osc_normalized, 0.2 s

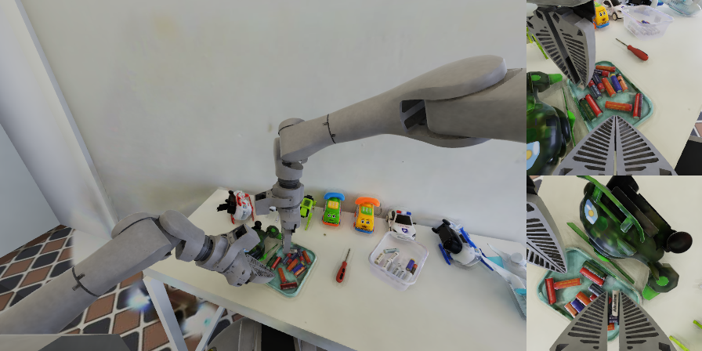R 265 -37 36, 0 0 -100, 100 3 0, 16. L 172 15 19, 25 -63 -74, -93 -36 -1, 0. Base. Camera -240 25 566, 89 1 -46, 0 -100 -2

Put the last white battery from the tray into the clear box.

[0.009, 0.019, -0.030, -0.005, -0.009, -0.008, 0.74, 0.000, 0.000, 0.000, 0.000, 0.000, 0.000, 1.00, 0.000, 0.000, 0.000]
